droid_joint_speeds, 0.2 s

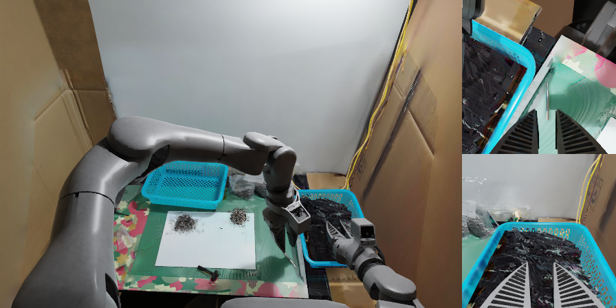R joints -115 5 7 -146 -12 -53 21, 503 -241 87, 88 8 -47, 9 -100 0, 30. L joints -13 14 114 -89 -20 9 -59, 448 -94 62, -6 -18 -98, -54 84 -12, 25. Camera -108 47 878, 76 4 -65, 5 -100 0

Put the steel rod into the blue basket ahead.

[-0.01, 0.00, 0.00, 0.00, -0.01, 0.02, -0.01, 0.74, 0.01, 0.00, 0.01, -0.03, 0.01, 0.03, 0.03, 0.80]
